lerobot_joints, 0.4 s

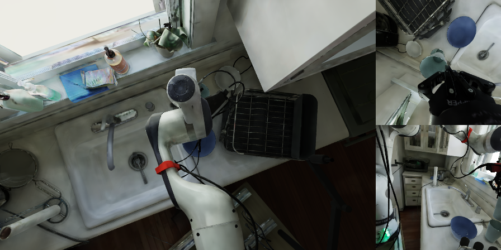R joints -22 13 -6 -93 -6 113 -33, 574 -327 299, 3 -15 -99, -15 98 -16, 3. Camera 438 -192 1151, 9 -8 -99, -64 -77 0
{"j1.pos": -21.8, "j2.pos": 13.4, "j3.pos": -6.2, "j4.pos": -93.3, "j5.pos": -5.6, "j6.pos": 113.0, "j7.pos": -33.3, "grip.pos": 4}

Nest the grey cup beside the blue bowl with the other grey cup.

{"j1.pos": -23.8, "j2.pos": 18.2, "j3.pos": -6.3, "j4.pos": -94.7, "j5.pos": -4.2, "j6.pos": 118.4, "j7.pos": -36.7, "grip.pos": 0}
